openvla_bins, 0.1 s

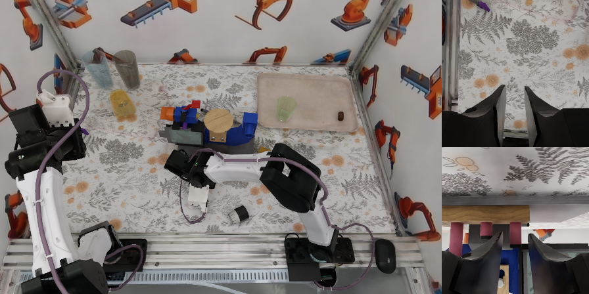R -53 41 1012, 1 -3 100, -100 -8 1, 31. L -386 -3 821, -9 -27 96, 99 -8 7, 22. Camera 954, 2 -49 -87

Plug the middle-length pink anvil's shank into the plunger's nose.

128 127 128 130 127 129 70 128 128 128 128 128 128 56
